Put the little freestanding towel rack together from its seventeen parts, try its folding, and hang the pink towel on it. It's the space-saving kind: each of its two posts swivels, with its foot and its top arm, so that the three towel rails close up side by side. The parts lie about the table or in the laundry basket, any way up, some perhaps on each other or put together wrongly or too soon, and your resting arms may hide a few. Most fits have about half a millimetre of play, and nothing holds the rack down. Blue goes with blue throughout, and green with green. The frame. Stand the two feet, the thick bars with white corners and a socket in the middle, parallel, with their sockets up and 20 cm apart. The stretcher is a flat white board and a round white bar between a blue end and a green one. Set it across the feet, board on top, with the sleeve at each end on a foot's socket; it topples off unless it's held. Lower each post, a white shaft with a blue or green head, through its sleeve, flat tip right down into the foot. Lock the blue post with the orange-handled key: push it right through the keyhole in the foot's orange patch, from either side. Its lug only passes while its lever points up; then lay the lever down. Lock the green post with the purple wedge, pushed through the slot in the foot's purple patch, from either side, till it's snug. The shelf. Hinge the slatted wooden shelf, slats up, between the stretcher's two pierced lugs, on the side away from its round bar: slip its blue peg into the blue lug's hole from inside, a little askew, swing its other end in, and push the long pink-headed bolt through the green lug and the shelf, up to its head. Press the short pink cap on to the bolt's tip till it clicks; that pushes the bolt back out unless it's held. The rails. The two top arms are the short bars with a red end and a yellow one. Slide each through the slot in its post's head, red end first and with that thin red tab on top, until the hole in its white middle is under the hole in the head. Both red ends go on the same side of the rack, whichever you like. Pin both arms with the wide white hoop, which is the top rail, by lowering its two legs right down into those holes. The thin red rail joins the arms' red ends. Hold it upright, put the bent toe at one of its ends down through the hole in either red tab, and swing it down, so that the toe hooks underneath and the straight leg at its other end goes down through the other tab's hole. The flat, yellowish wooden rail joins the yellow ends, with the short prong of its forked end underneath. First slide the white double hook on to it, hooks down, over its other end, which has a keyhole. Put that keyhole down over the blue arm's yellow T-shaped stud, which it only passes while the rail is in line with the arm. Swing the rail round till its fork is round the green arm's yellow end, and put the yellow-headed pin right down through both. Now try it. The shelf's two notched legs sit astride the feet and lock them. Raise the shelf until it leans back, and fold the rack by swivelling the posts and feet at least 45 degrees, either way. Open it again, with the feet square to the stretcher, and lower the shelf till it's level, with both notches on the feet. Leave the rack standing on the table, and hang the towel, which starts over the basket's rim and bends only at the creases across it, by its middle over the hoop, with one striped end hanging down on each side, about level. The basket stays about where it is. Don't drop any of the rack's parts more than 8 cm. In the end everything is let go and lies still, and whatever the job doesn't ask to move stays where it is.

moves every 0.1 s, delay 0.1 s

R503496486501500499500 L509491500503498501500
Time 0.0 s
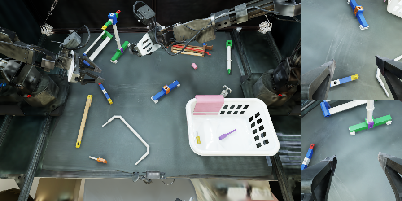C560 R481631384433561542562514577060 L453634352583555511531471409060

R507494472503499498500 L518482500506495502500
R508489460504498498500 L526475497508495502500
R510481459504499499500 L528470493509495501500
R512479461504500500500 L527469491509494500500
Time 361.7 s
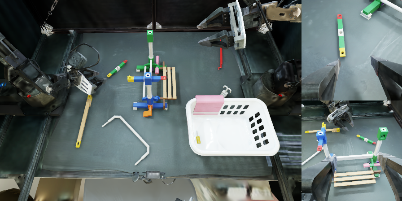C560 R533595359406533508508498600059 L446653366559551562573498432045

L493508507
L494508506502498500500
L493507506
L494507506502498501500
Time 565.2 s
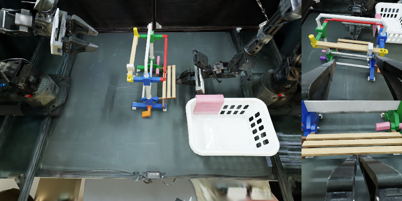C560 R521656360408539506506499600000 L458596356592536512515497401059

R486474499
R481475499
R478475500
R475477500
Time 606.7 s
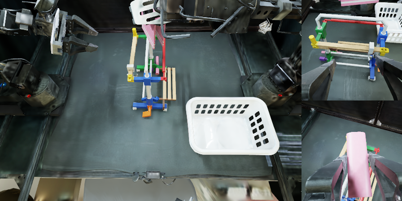C560 R498574359471554579594502533031 L458596356593536512514496401059

R498499520499519506490
R501498517500516505490
R503495511500510504490
R504495509500508504490
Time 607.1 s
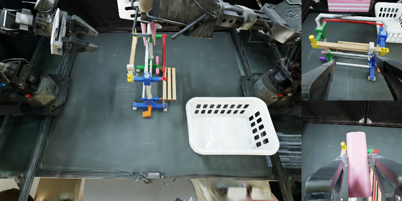C560 R496577365487554583599505513031 L458596356593536512514496401059

R504495509500508504490
R504496510500509504490
R504496511500509504490
R504496511501509504490
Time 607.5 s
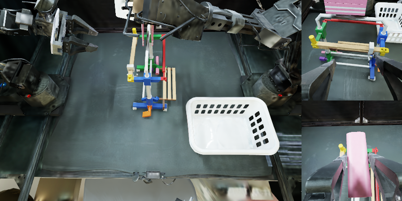C560 R496579366493555583600506504031 L458596356593536512514496401059

R504495510501508504490
R504493506500505503490
R505491505500503503490
R505491504501502503490
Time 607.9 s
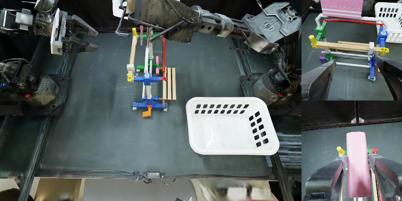C560 R495581368498555584600507497031 L458596356593536512514496401059

R505490504501501503490
R504490503501501503490
R505491503
R505491503
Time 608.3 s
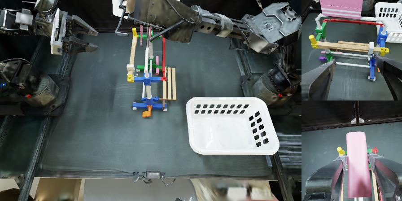C560 R495580368498554584600508497031 L458596356593536512514496401059

R504492502
R504493502
R502497501
hold
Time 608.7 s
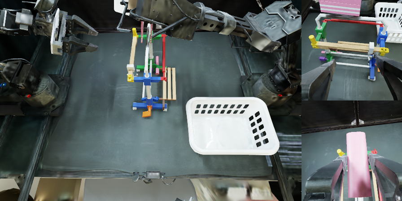C560 R496579369498554584599509496031 L458596356593536512514496401059

hold
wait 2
R500505500498500499490
R499512501497500498490
R499516502496500497490
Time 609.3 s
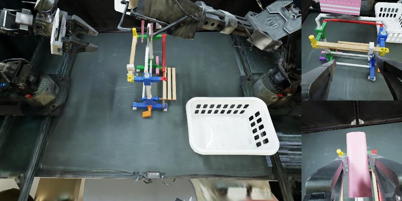C560 R497579369498555584600509496031 L458596356593536512514496401059

R500517502496500497490
R500521501497500497490
R499525500497500496490
R499528499497499496490
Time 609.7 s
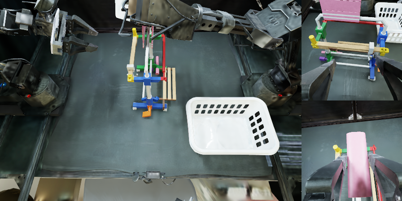C560 R497585370500558582600506496031 L458596356593536512514496401059

R499528500498500496490
R499521500
R499517500
R500516500499500498490
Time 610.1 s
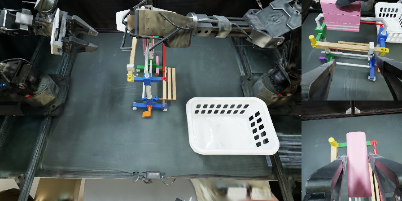C560 R496594369502559581600502496031 L458596356593536512514496401059

R500514500
R500511500
R500509500499500499490
R500509499
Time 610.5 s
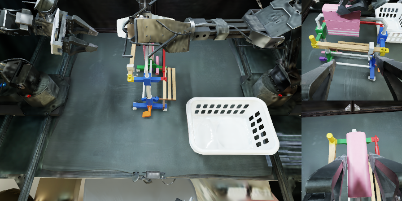C560 R496598369503560580600500496031 L458596356593536512514496401059

R501509500
R501509500
R501506500
R500504501
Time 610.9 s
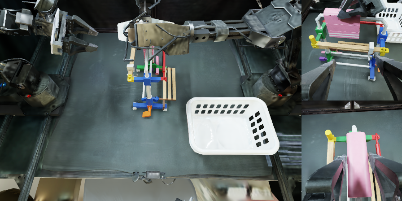C560 R496601369503560580600500496031 L458596356593536512514496401059

R501502500
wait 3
R500501500
R499503500
R499504500
R498505501
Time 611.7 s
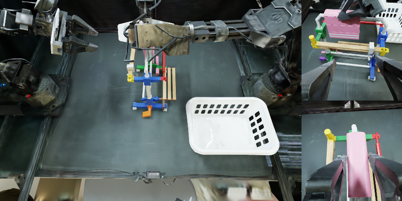C560 R496602369503560580600500496031 L458596356593536512514496401059

R499504501
R499504500
R499504499
R499503499
R499503500
R499503499
R499503500
R499503500
R499502499
R499503499
R500502500
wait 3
R499501500500500499519
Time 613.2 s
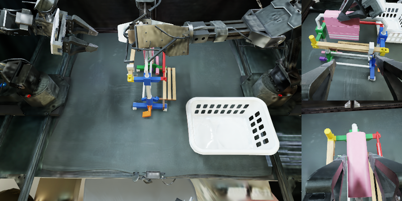C560 R496602370503560580600500496031 L458596356593536512514496401059

R499502499500500499519
R499501500500500500516
R500498500
R500497500
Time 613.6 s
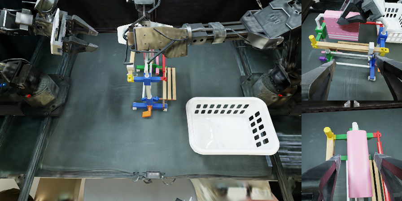C560 R496604369504560580600499496048 L458596356593536512514496401059

R501497500
R500497500
R500497500
R500498500
R500498500
R500498500
R500498501
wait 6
R500485500
R500472500
R500469502499496498500
R499473503497493496500
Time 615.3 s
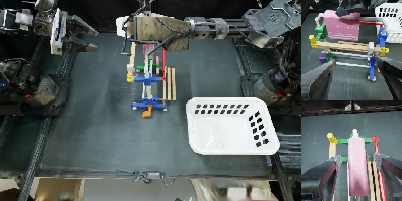C560 R496596370503560580600500497048 L458596356593536512514496401059

R498487503494488494500
R498495504492484493500
R499499504492481493500
R501502503492480492500
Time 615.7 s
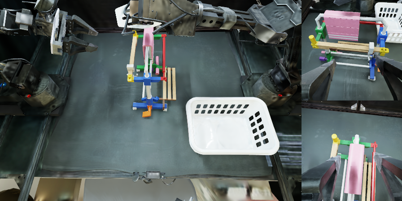C560 R495590370495566575599493513048 L458596356593536512514496401059

R501506501492480493500
R502507500492480493500
R504508498492480494500
R505509496491479495500
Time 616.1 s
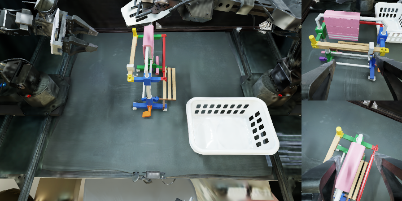C560 R496590371483573566591487539048 L458596356593536512514496401059

R506509494491479496500
R507509493492479497500
R508511491492479498500
R509511490493478499500
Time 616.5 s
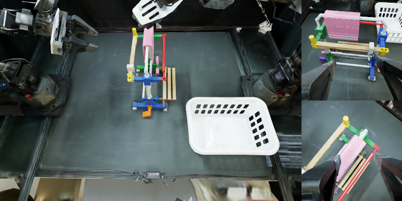C560 R498590369470580552577488562048 L458596356593536512514496401059

R510512488493478500500
R511512486493479501500
R513511485493479503500
R514511485493479504500
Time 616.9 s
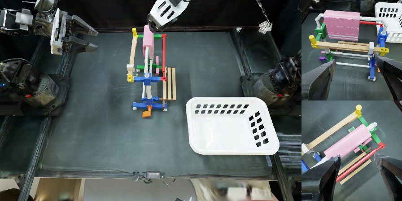C560 R503591365457582536557494582048 L458596356593536512514496401059

R515511484494479506500
R515512482494480507500
R516511482495482510500
R517510483495482511500
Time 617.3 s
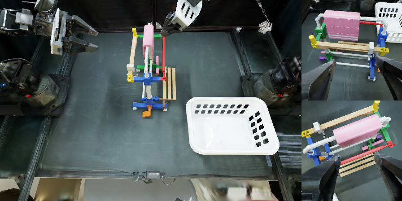C560 R509591360442579519533502594048 L458596356593536512514496401059

R519510484497484513500
R520509486497486515500
R522510489499489517500
R523512494500492518500
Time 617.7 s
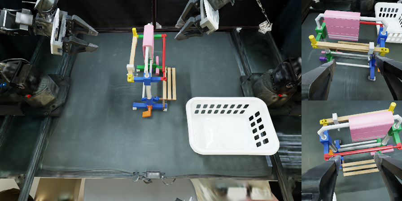C560 R517590355425566504511507599048 L458596356593536512514496401059

R523514499501496517500
R521514503502499515500
R515515504501501511500
R511516506500502508500
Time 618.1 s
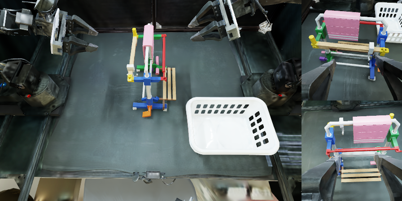C560 R527589355411546502503502600048 L458596356593536512514496401059

R508518507499503505500
R506519507499503503500
R504519506499503501500
R503517506499503501500
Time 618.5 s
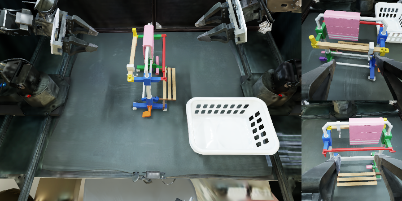C560 R531590357407536504504499600048 L458596356593536512514496401059

R502517505499503500500
R502518506499503500500
R502518506499502500500
R500516505498502499500
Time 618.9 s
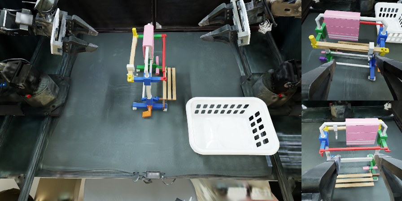C560 R534591358405531507506496600048 L458596356593536512514496401059

R497516504496502497500
R495516502496501496500
R495516502496501496500
R495516502496501496500
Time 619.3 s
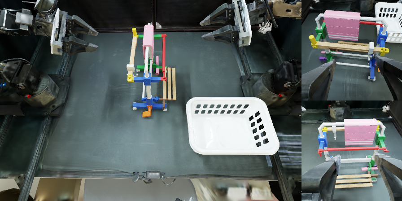C560 R535591358405530508507496600048 L458596356593536512514496401059

R495517502497501496500
R496514502498501497500
R497507502
R499504501
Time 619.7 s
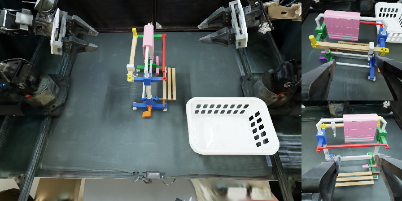C560 R534594359406532508508498600048 L458596356593536512514496401059

R500502500
hold
hold
hold
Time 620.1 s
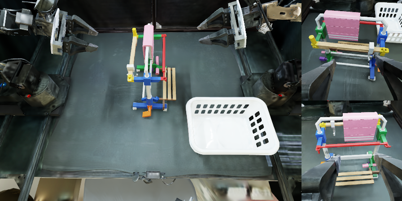C560 R534595359406533508508498600048 L458596356593536512514496401059

hold
L504507513502497506460
L508514526504494511460
L508514530504492512460
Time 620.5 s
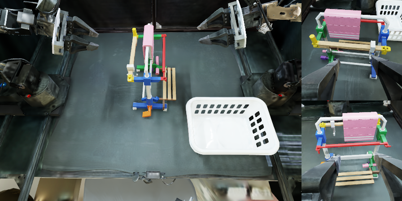C560 R534595359406533508508498600048 L458598358591539514515499401036

L507514532502493512474
L507515533502495513489
L506514533501494512500
L505514534499495511500
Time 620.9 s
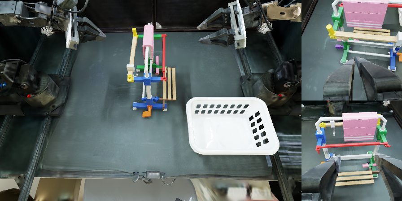C560 R534595359406533508508498600048 L461604370582553522522508403000

L505513534499497511500
L504512532497497509500
L506512531496499509500
L510512532495501508500
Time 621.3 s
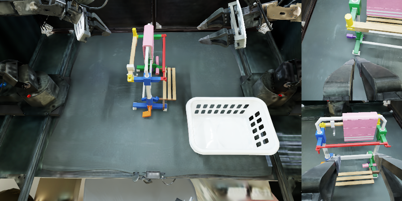C560 R534595359406533508508498600048 L462610381573564524523511403000

L510511530495500507500
L514512528494502506500
L518513527494504505500
L521514529493505505500
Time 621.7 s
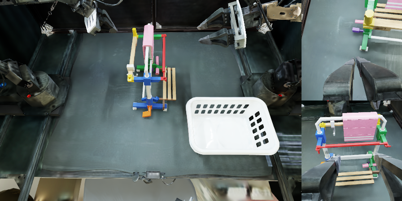C560 R534595359406533508508498600048 L466616392566573518518508402000

L514508520494503502500
L517509517494504501500
L522512517494506501500
L526517519493508502500
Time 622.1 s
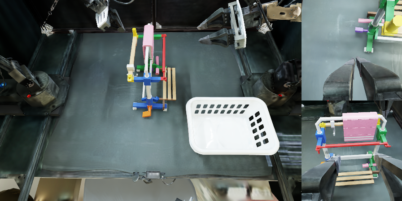C560 R534595359406533508508498600048 L472623400562578508511502401000

L518511514494505501500
L519512511494505500500
L523515509494507500500
L526520509493508501500
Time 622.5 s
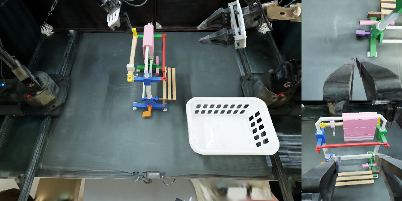C560 R534595359406533508508498600048 L479631404559581497502494400000

L519513507495506500500
L518513505495506499500
L521517505494507499500
L523523505493508499500
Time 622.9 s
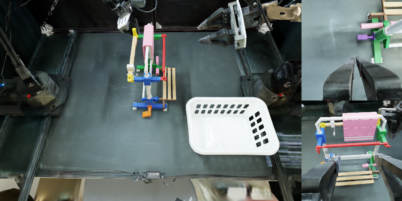C560 R534595359406533508508498600048 L487640407556582486493487401000

L517513503495506499500
L516513502495505498500
L518518501494506498500
L519521500494507498500
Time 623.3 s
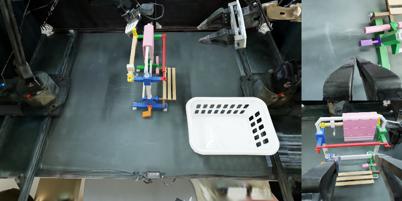C560 R534595359406533508508498600048 L493651408553581475485479403000

L515513501495505497500
L511507498497504497500
L509504495498503497500
L508503494498502497500
